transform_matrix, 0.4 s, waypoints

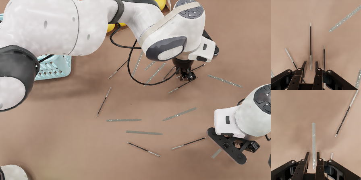R 201 -201 18, 0 0 -100, 70 72 0, 21. L 433 -34 17, 0 2 -100, -87 -50 -1, 27. Camera 7 -2 851, 39 14 -91, 8 -99 -12
right matrix: -0.718 0.696 -0.001 0.201 0.696 0.718 0.001 -0.201 0.001 0.000 -1.000 0.018; gripper: 0.021
left matrix: 0.500 -0.866 -0.002 0.433 -0.866 -0.500 0.016 -0.034 -0.015 -0.006 -1.000 0.017; gripper: 0.027

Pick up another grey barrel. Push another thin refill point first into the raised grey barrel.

right matrix: -0.722 0.692 0.003 0.201 0.692 0.722 0.001 -0.198 -0.002 0.003 -1.000 0.016
left matrix: 0.500 -0.866 -0.001 0.437 -0.866 -0.500 0.003 -0.040 -0.003 -0.001 -1.000 0.012
